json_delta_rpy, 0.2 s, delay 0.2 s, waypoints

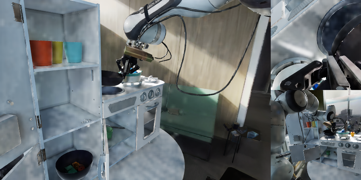R 712 -28 521, 36 10 -93, 45 85 27, 5. Camera 56 490 677, 71 -66 -26, -67 -74 4

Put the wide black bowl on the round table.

{"arm": {"position": {"x": 2.8, "y": 0.1, "z": 22.0}, "rotation": {"roll": 0.0, "pitch": 1.4, "yaw": 0.3}, "grip": 0.00}}
